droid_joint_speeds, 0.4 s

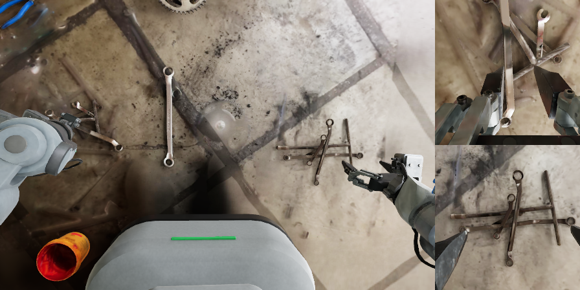R joints -123 37 50 121 66 -40 16, 233 -408 206, 36 0 -93, 1 -100 0, 101. L joints 67 -43 1 -102 -113 -10 -74, 311 362 110, 13 26 -96, 90 -43 0, 30. Camera 297 3 789, -4 -6 -100, 1 -100 6

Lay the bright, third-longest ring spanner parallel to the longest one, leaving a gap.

[0.00, 0.00, 0.00, 0.00, 0.00, 0.00, 0.00, 0.00, 0.01, 0.02, -0.03, 0.01, -0.05, -0.07, -0.01, 0.70]
